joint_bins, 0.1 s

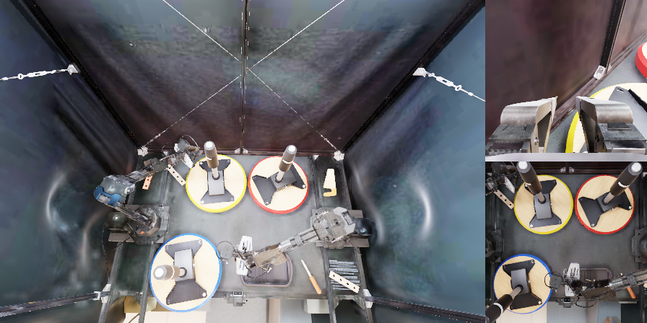R joints 24 19 2 -23 52 44, -136 15 105, 17 40 -90, -98 17 -11, 12. L joints 70 0 48 53 -33 -36, 375 229 137, 61 -68 -41, -75 -66 0, 19. Camera -217 9 1240, 43 -1 -90, 2 -100 2

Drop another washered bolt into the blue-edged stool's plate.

128 131 126 117 124 140 0 128 128 128 128 128 128 78
